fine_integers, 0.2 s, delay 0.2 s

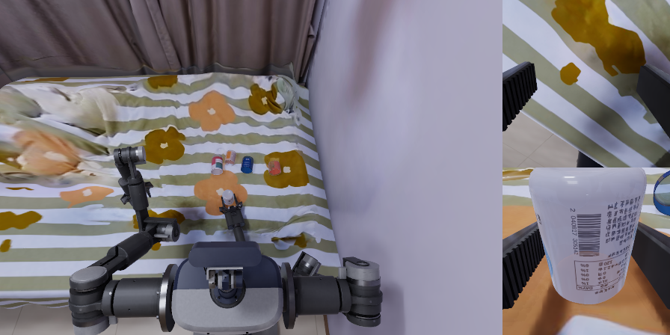R 593 40 29, 95 25 -19, 26 -97 1, 61. L 458 424 262, -6 3 -100, 65 -76 -6, 74. Camera -135 -39 1487, 53 -3 -84, -2 -100 3
59252,3999,2873,-22818,-3124,-18947,6064,45849,42385,26201,-29039,-10656,679,7449

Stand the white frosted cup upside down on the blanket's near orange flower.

59247,4064,2890,-22778,-3179,-18893,7480,45835,42382,26202,-29041,-10658,665,7449
